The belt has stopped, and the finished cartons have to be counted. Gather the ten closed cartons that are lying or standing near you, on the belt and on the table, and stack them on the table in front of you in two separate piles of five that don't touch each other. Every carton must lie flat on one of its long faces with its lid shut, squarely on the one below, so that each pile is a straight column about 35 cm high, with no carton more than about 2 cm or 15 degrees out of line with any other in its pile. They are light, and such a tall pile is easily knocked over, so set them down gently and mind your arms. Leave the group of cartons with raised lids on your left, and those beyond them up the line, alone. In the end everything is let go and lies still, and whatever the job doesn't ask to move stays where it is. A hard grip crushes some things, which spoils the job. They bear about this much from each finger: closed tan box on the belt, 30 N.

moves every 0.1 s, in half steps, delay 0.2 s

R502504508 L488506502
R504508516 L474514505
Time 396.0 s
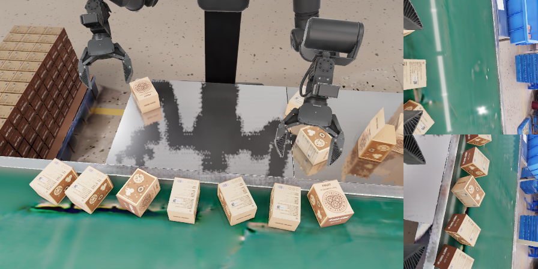C553 R424662416515559421401503484108e440647539 L555660347480559422403500525109e581649465

R511520538502498500500 L442534511506490502500
R515528554504496502500 L422550514514480502500
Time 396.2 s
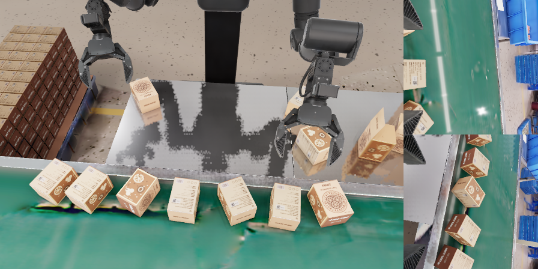C553 R424663418515559421401503483108e441646541 L553661347480558421403501525109e579650466

R520542578514490506494e492438590 L416546516516480504494e428500494
R524552593520482508494e468418595 L438530510512480502494e480494484
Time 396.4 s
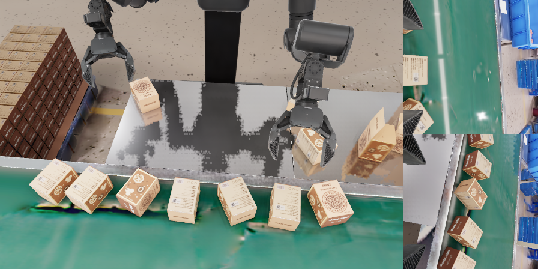C553 R426665422516560421402502482108e443643547 L547666348487562423401500516109e571650466

R524558601526476511493 L458530507514474500493
R529560605528474511495 L450538509518472502495
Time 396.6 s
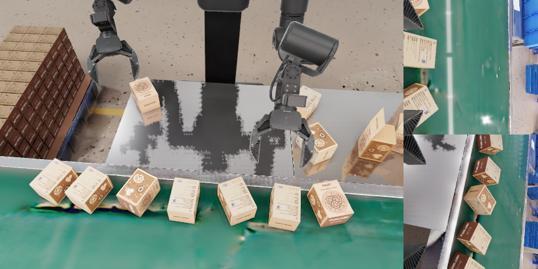C553 R429669430519564426403501476105e441636556 L540669349492565424400498509106e567650465

R530558599526474513500 L428550510524462503500
R532562597526476511500e457410547 L410562512528454501500
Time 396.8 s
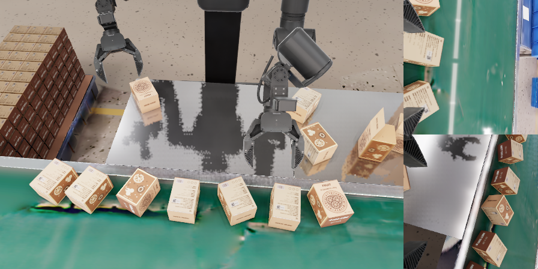C553 R431675440522572434405500467101e438628563 L536673350500570428400498498102e566648462

R532554579520480506500e467422535 L406566514526462499500
R526548567514486504500 L414562510520470500500
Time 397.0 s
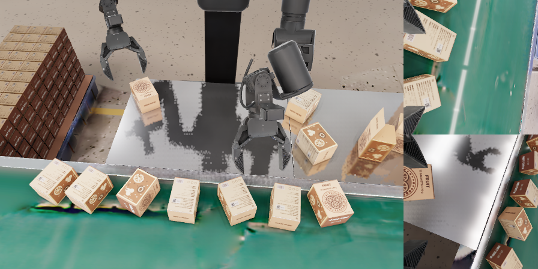C553 R434681449524578442408498460101e434620568 L528679351511577437402497479101e564646458

R515538544508494502500 L446546503512484498500
R513528526 L472530499504496496500
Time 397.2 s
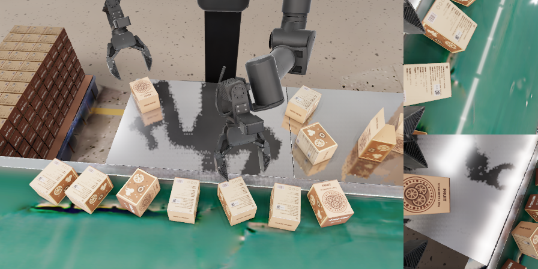C553 R436685455526581447411499455101e432614571 L519685353517581445406498467101e561642452

R504514508 L490514496
R502506504 L496506500
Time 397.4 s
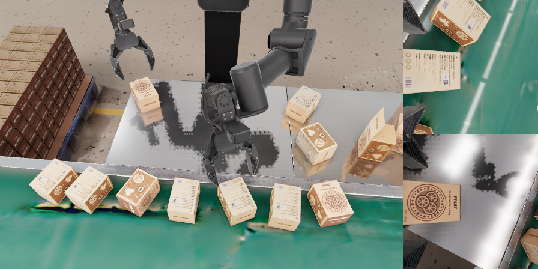C553 R438688458526582449411500454101e433611572 L516688353520582446406500465101e560640449

hold
hold
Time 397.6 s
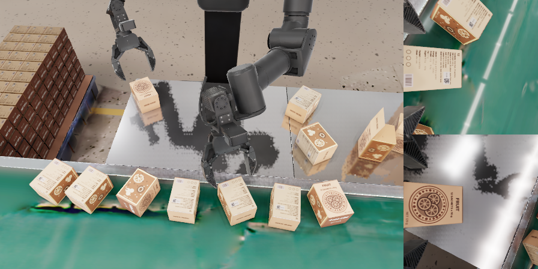C553 R438688458526582449411500454101e433611572 L516689353520582446406500465101e560639449

R502510498 L500510498
R506520496 L502518494
R512542486500500500494 L510544484500500498494
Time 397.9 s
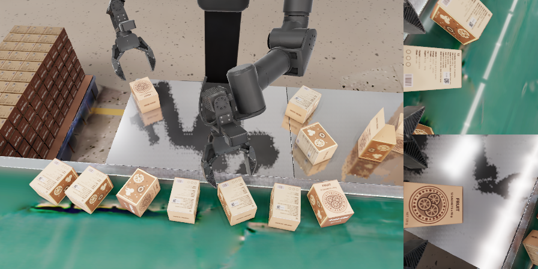C553 R438689458526582449411500454101e432612572 L516689352519582446406500465101e560639449

R517562476500502500494 L511562476500500498494e509482478
R517562474500500498488 L514564480502500498488e507480476
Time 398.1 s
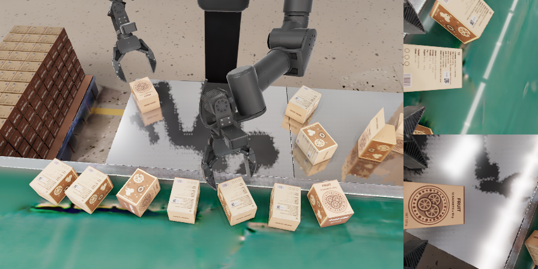C553 R439693457526582449411499454100e432614570 L516693351519582446406499466100e560638448

R517552478500500498488 L515550478500500496488
R508532484500500500488 L508530486500500498488
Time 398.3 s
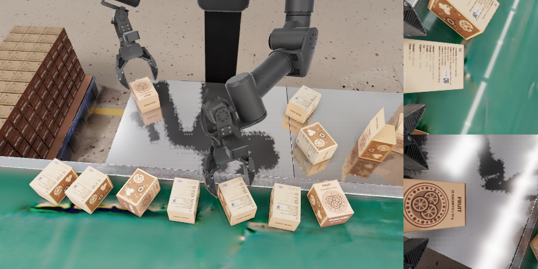C553 R440700455526582449411500455094e431617568 L517700348519582446406500466094e560637446

R508516490500498500488 L502516494500500500488
R502506496500500500488 L498504496500500500488
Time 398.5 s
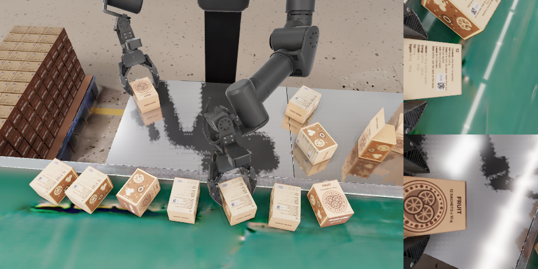C553 R441703453526582449411500455086e430620566 L519704347520582447406501465086e560636445

R502502498500500500488 L500502500500500500488e506492492
R504490492500500500488 L500488506500500500488e520498494
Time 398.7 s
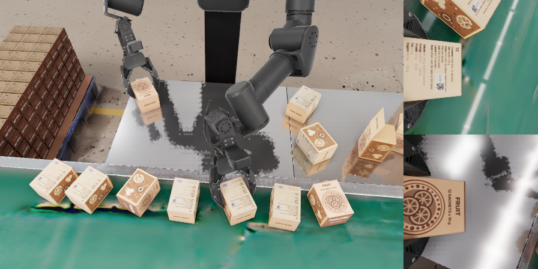C553 R441704453526582449411500455079e430621565 L519705346520582447406500465078e559635444

R508480486500500500488 L510476510498502498488
R527470455498498500488 L519468534498514500488
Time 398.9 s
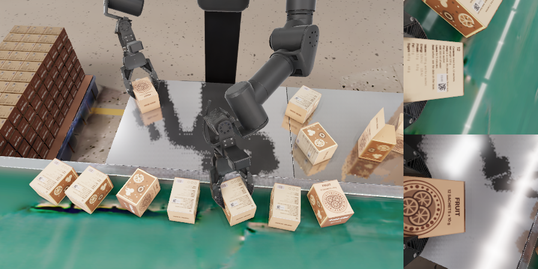C553 R441704453526582450411500455073e430621565 L519704347520583447406500465072e561635444

R546466429498496500494 L529468559500526500488
R566464398496490498494 L546476579500552500488
